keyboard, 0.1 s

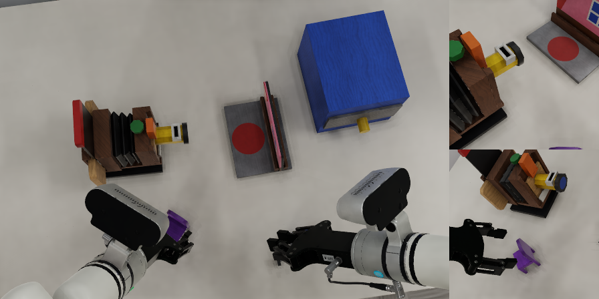R 80 789 78, -66 73 16, 67 48 57, 16. L -87 834 102, 27 87 42, 85 0 -53, 58. Camera 921, 0 97 26, 100 0 0

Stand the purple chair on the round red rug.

R> x1 L> d2 f6 w4
